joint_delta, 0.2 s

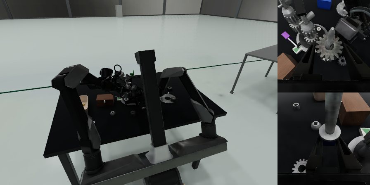R joints 47 114 -54 -51 20 -31, 320 82 79, 25 92 -30, 97 -26 2, 22. L joints -40 74 -44 -17 -10 28, 315 88 188, 45 -74 -49, -86 -50 -3, 51. Camera -512 246 680, 81 -25 -53, -29 -96 0

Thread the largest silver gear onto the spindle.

R500500500500500500478 L507503514472491502489
